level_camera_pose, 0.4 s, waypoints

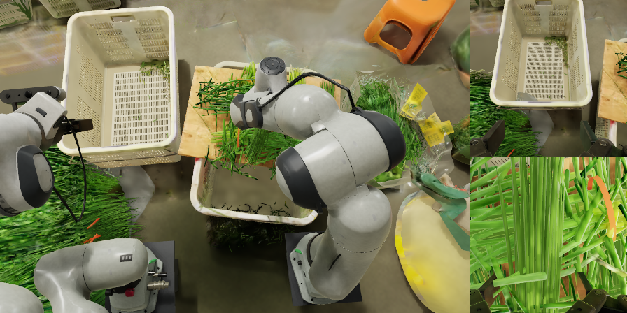R 100 1111 509, -1 100 -2, -96 0 30, 88. L -427 783 351, -2 87 49, 100 -3 9, 88. Camera 1526, 0 95 32, 100 0 0
R525778377499600498404500530088 L393696338498587549600497509088

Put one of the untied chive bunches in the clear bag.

R526778378500600500404500529088
